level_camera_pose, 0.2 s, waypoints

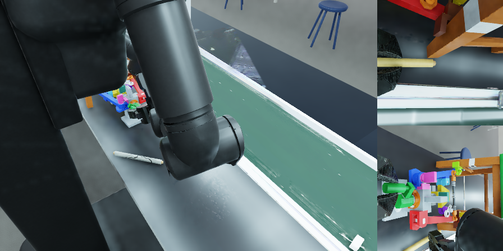R -191 622 789, -52 51 68, 80 0 60, 17. L -168 701 1039, -28 90 32, 76 0 65, 14. Camera 717, 0 66 75, 100 0 0
R452655447448551568580500560017 L458675510472590532576500565014

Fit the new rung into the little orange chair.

R452655447448551568580500560000 L458675509472590532576500566000
